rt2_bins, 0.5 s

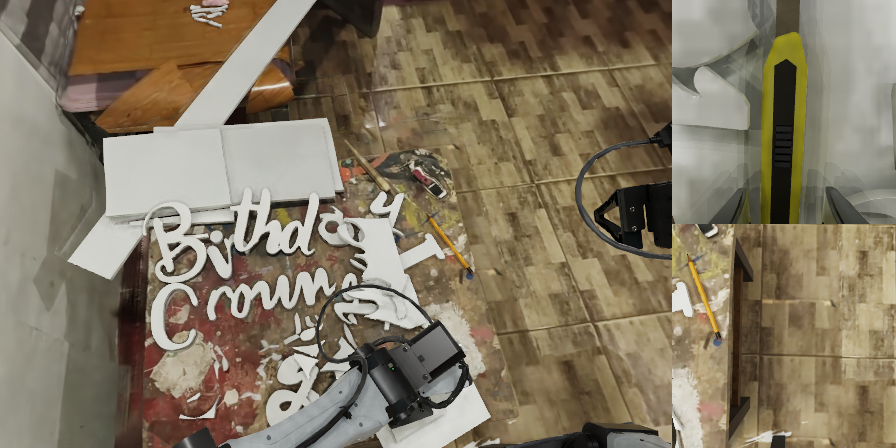R 277 -352 312, 48 1 -88, 0 -100 -1, 98. L 151 -71 29, 3 -28 -96, -99 -13 1, 29. Camera 91 54 800, 43 -7 -90, -17 -99 0

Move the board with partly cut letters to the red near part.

0 128 128 128 128 128 128 0 161 125 155 116 122 191 2
